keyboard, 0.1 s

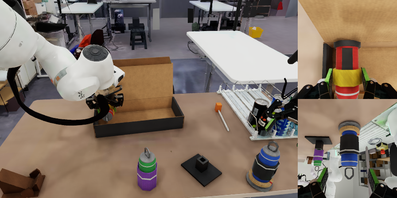R 390 416 470, -62 62 -48, 61 -1 -79, 84. L -174 492 729, -8 88 47, 99 0 17, 58. Camera 564, 0 52 86, 100 0 0

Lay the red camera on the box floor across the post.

R> x1 L> f5 x1
